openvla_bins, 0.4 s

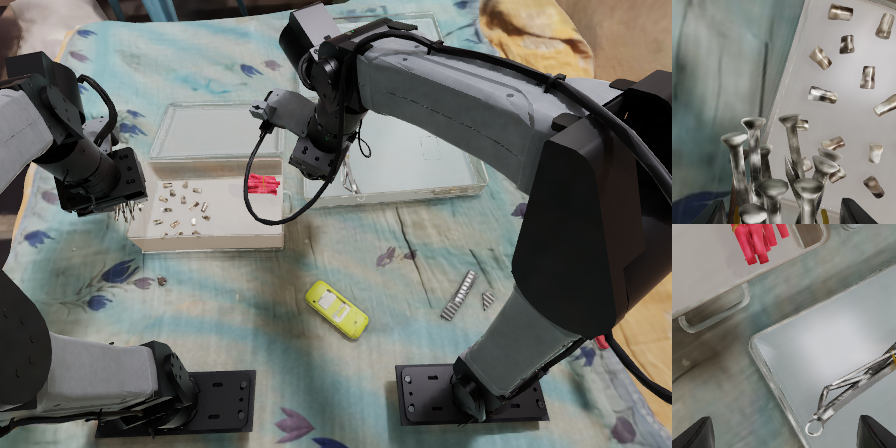R -31 -102 576, -24 22 95, 37 -88 30, 56. L -328 -38 571, -12 27 96, 92 -33 21, 45. Camera 615, 2 -48 -88

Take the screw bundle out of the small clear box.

89 131 152 131 115 85 143 70 143 144 127 127 128 84
